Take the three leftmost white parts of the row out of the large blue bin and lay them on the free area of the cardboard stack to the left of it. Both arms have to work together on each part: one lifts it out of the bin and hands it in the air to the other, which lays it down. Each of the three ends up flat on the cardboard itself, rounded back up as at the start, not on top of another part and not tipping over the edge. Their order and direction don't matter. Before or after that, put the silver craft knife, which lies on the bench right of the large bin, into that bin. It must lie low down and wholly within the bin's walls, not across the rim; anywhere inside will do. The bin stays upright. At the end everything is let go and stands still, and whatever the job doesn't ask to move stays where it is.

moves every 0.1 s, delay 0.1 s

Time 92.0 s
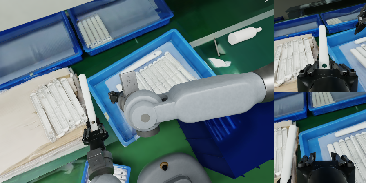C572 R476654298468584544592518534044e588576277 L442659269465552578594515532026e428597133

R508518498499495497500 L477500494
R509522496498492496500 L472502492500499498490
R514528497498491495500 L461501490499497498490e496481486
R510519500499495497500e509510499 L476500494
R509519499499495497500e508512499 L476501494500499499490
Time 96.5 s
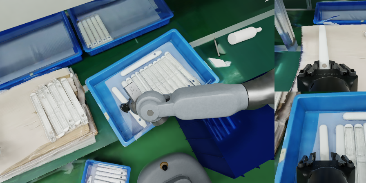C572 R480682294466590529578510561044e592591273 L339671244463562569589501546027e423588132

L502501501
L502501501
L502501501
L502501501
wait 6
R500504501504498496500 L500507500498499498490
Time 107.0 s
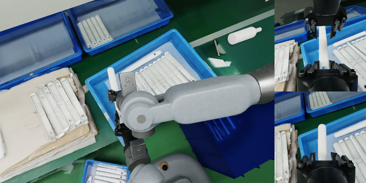C572 R473648300469582548594521526044e585577276 L475659278467549581594520526027e439617148

R501499498 L468500493500498499490
L463500491500498498490
Re498491501 L478500494
Re497490501 L477500494499498499490
R500498501 L472501493499498497490
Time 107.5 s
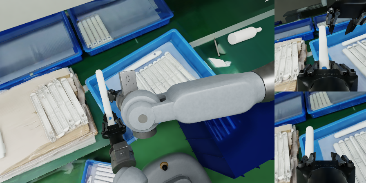C572 R474648299469582548594520526044e585575277 L462659275466550580594518528027e432608143

L462499491500497498490
L476500494
R506511500499496498500 L477501494499498499490
R514521500498492496500 L471502492499498497490
R520526503498492495500 L460500491499497498490
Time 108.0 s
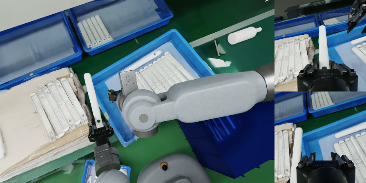C572 R475651299468583545593519532044e587574277 L446659272465552578594515532027e428600137

R514519501499495497500 L475501494
R513519500499494497500 L476500494500498499490e497490489
R515523499498491497500 L471502492500498497490
R521527502498492496500 L460501490499497498490
R515518502499495497500e512509500 L474500494
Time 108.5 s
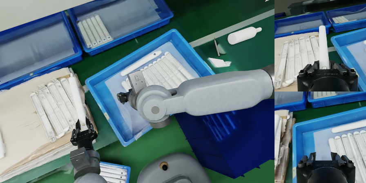C572 R483662300467586538589515543044e595576278 L431660269465555576593512534027e425591131

R512518500499494497500e511510499 L475500494500498498490
R514523499498492496500 L470501492500498497490
R519528501498491495500 L458500490499497499490
R514519504499495497500 L474500494
R509520503 L474500494500498499490
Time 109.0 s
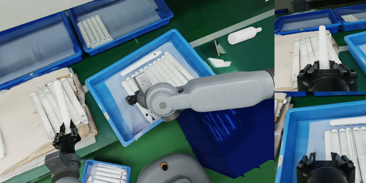C572 R489672299468589532583511554044e599580278 L417660266464556574592510537027e423584128

R506526501499498499500 L470501493500498497490
R508533500499497498500 L459500490499496498490
R506522502e502515496 L473500493499497499490e500495495
R504512500e502513496 L474500494500498499490
R501507500 L470501492500498497490
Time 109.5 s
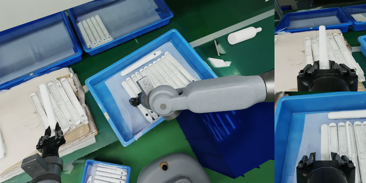C572 R490682299467589531582510557044e600584277 L405661264465558573592506539027e422579125

R502507502 L459500489499496498490
R501505501 L471499493
R501504500 L474499494500498499490
R500504500 L469499494500498498490
R501505501 L458498491499497498490
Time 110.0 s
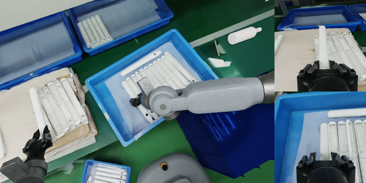C572 R491684299468589531582510557044e601586276 L390662260465561571591504542027e422577124

R501504501 L472498494
R500503500 L471498493500497499490
R498502499 L468500493500497498490
R498501498 L459499491500496498490
R499502498 L473498494
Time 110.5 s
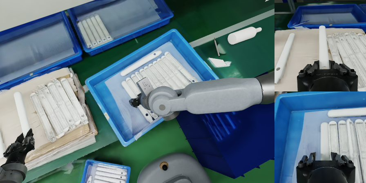C572 R490685299467589531582510557044e600587276 L374662256465563569589501545027e422577125

R498502498e499506498 L474503495
R497502497e498507497 L471509495e502514504
R496502497 L462512490500498499490e502517506
R497501499 L474507492
R497501499 L477509494
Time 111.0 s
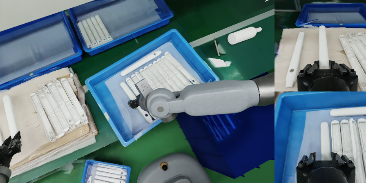C572 R489685298467589531582510557044e599588275 L361666253464564568588500547027e423581127

R497501498 L480510498
R497501497 L478512494
R498501498 L481509495
R498501499 L485507497
L489506498
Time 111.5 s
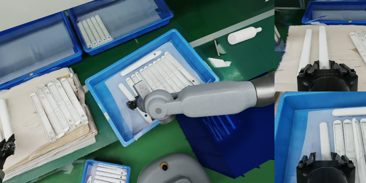C572 R487685297468589531582510557044e598589275 L353671252464564568589499547027e423586130

R499500500 L493503499
R500498502500499500500 L496500500
R500495503500498500500e503501500 L499498502
R500494505500497500500e504499501 L500499502
R500494505499497500500 L500499502
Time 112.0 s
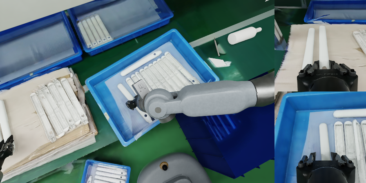C572 R487684297467589530580510559044e598588275 L351672251464564568588499547027e423587131

R501494505500496500500
R501495506
R502498504
hold
hold
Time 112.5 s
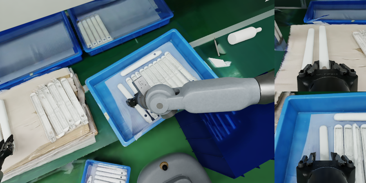C572 R487682299466589529578510562044e598587275 L351672252464563568588500547027e423587132

hold
R502504501504499495500 L500504500498499499490
R502508501507498490500 L500508501496498499490
R498512498505498494500 L500508501497498500490
R498514500 L500507500
R503513502 L499504498
R501510500 L499502498
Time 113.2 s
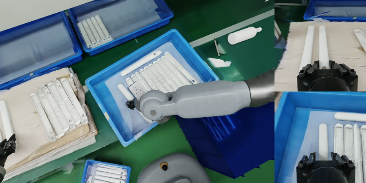C572 R488687299473590534577500564044e593588275 L351675252464566566587500549027e424589133

R499504500500500500488 L499501499500500500514
R500502500500500500488 L499501499500500500513
R500501500500500500492 L499501499500500500510
hold
hold
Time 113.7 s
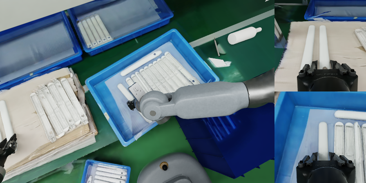C572 R487688299472590534577500564034e593589274 L351675252463566566587500549038e423588133

hold
hold
R500501500500500500466 L502486496
R500501500500500500466 L503471493
R500500500500500500474 L500475495
R500500500500500500474 L513481502500501502517
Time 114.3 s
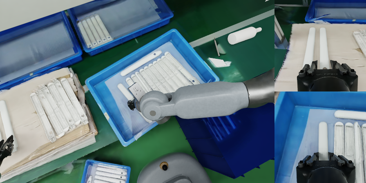C572 R487688299472590534577500564027e593589274 L351667250463565566587500549038e423583129

R500500500500500500474 L528485504500502502517
L533477507501503502511
L522485505
R491481510 L529482506501503502500
R482461521 L540474507501503503500
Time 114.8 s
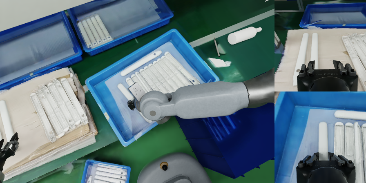C572 R487687299473591533577500564026e592588275 L363660251463564567588503547054e422575124

R480459518501505503490 L545477510501504503500
R486471507501509505490 L544488510501504502500
R490482495500509505490 L541495506501504502500
R492488494500505504490 L525497503
R492487494499505504490 L525500502500502501500
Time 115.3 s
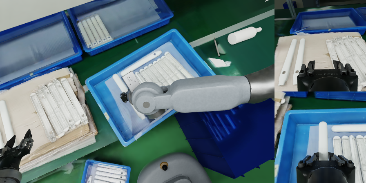C572 R480673304471588538583504555026e590584275 L382653255464561571591505541054e422567121

R493484495499508505490 L529500503500501502500
R490480495500509506490 L540500505501503502500
R492488494500505503490 L527500503
R492488494500505503490 L526501503
R492484496500508505490 L529499504500501502500
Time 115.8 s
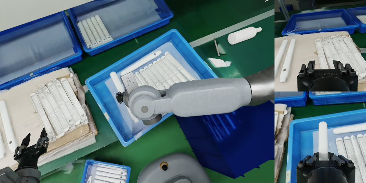C572 R477666303470586542590510543026e588585275 L394653256463559572591508540054e422567121

R490481494499509506490 L540500507501503502500
R493488494499505503490 L528501503
R493487495500505503490 L526500503500502501500
R492483496500508505490 L530499504500502502500
R489480493500509506490 L541501506501503501500
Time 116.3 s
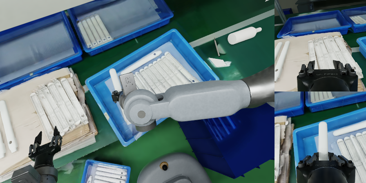C572 R474659301470583547594517530026e586586274 L410652258464557574592511537054e422571121

R493488495500505504490 L526501503e503515499
R496495496 L526501502500502501500e504517499
L529498504501501503500
L540498507501502502500
L527501503
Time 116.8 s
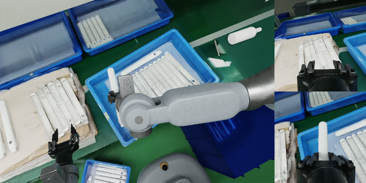C572 R472656300469582548594520526026e584585274 L425653260464554576593514535054e424580122

Re499491503 L525498504501502501500
Re498490503 L528498504501502502500
R500498502 L540500505501503501500
L524498504
L525499504500502501500
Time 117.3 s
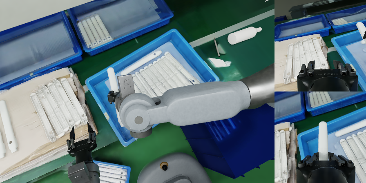C572 R472656300469582548594521526026e584584274 L440653262466553578594515531054e427590125

L528498505500502503500
L540499505501503501500
Re498492502 L524499503
Re498491502 L524499503501501501500
L528498505501501503500
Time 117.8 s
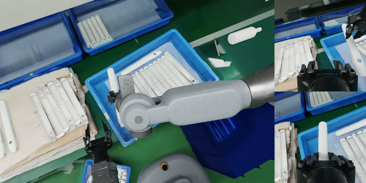C572 R472656300469582548594521526026e584582275 L452652263465550579594519530054e431601128

L540500506500503501500
L523499503
L521500506501501501500
L526502511
L532506512
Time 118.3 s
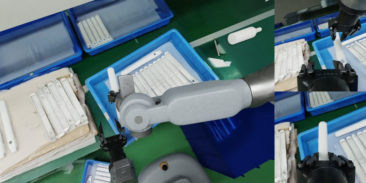C572 R472656300469582548594521526026e584582275 L468653267466549581594520527054e436611134

L519504508500501501500e505510518
L507506510e498502517
L500508513
Re498494501 L500509513
Re498493501 L501507511
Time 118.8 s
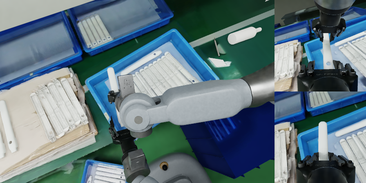C572 R472656299469582548594521526026e584581275 L474656272467548581594521526054e440617143

L500505509e497498513
L500504507e494495512
L498504506
L498505505
L499504506
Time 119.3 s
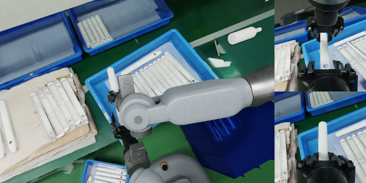C572 R472656300469582548594521526026e583580275 L474658276467548581594521526054e439617147

L500503506
L500501503e496496507
Le496495505
L498500500
L498500499
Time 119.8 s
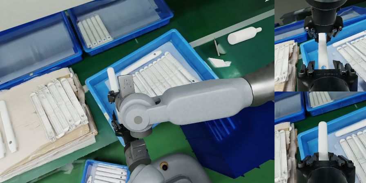C572 R472656300469582548594521526026e583580275 L475659278467548581594521526054e439617149

L498500499
L498500500
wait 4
L498501499
L497502499
L498501500500500500460
L500501500500500500460
L501500500500500500460
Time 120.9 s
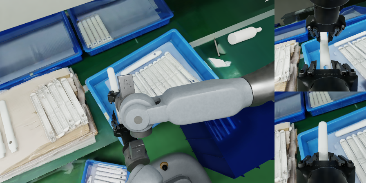C572 R471655299468582548594521526026e583580275 L474659278467548581594521526027e439617149

L500500500500500500473
L500500500500500500473
L500500500500500500473
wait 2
R501500500500500499519
R501500500500500499519
R500501500500500500516
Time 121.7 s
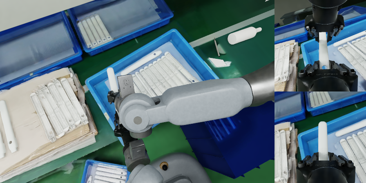C572 R472655300469582548595520526039e583579275 L474659278467548581594521526027e439617149

R499500500500500500506
hold
hold
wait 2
R503486499
R507471498
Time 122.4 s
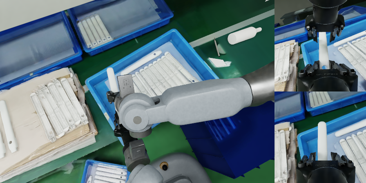C572 R472655299470583548595519525044e584579276 L474659278467548581594521526027e438616149

R504474499 Le495495504
R514490506500500501489 L486500497500499498490e489486497
R529502511499501499489 L471500494500498497490
R536503516499501498492 L463499493500497498490
R521502508 L479500496
